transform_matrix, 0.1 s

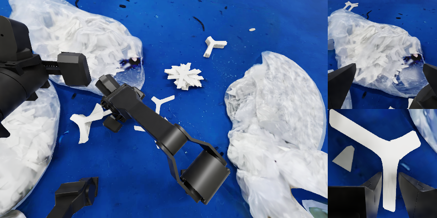R 289 69 13, 9 12 -99, 81 -59 1, 19. L 356 199 298, 78 0 -62, 0 -100 -1, 86. Camera 163 2 605, 22 -17 -96, -4 -99 16
right matrix: 0.580 0.810 0.093 0.289 0.801 -0.587 0.119 0.069 0.151 0.005 -0.989 0.013; gripper: 0.019
left matrix: 0.623 -0.001 0.782 0.356 -0.006 -1.000 0.003 0.199 0.782 -0.006 -0.623 0.298; gripper: 0.086

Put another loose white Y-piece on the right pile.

right matrix: 0.580 0.810 0.090 0.290 0.801 -0.587 0.117 0.066 0.148 0.004 -0.989 0.015; gripper: 0.000
left matrix: 0.624 0.000 0.782 0.356 -0.005 -1.000 0.004 0.199 0.782 -0.007 -0.624 0.298
